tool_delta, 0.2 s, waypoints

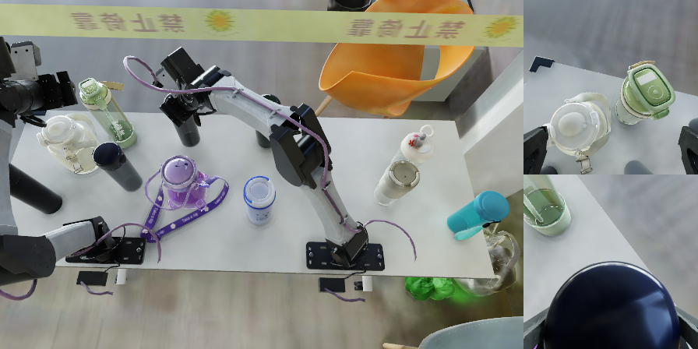R -225 752 552, -49 79 36, 60 0 80, 71. L -469 598 478, -15 72 68, 98 0 22, 89. Camera 926, 0 91 42, 100 0 0

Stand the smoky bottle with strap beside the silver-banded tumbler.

R490501433490502513460 L499500501499500501501
